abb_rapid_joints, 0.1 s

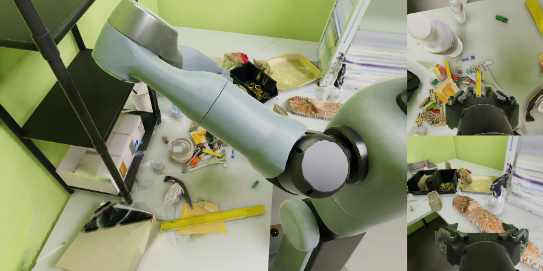R joints -117 71 69 135 26 -29 -31, 300 -321 128, 78 24 -57, 27 -96 -4, 103. L joints 116 47 -54 -115 -20 12 43, 361 248 63, 1 0 -100, -79 62 0, 25. Camera -179 441 875, 58 -17 -80, -28 -96 0
T_ROB_R: MoveAbsJ [-117.2,71.1,68.9,135.0,26.5,-28.5,-30.7], vmax, fine, tool0;
T_ROB_R: g_MoveTo 103.2;
T_ROB_L: MoveAbsJ [115.7,46.6,-53.9,-114.9,-20.3,11.9,42.5], vmax, fine, tool0;
T_ROB_L: g_MoveTo 25.0;

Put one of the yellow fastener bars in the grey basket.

T_ROB_L: MoveAbsJ [118.4,47.2,-54.0,-114.2,-19.7,12.5,40.6], vmax, fine, tool0;
T_ROB_L: g_MoveTo 26.1;
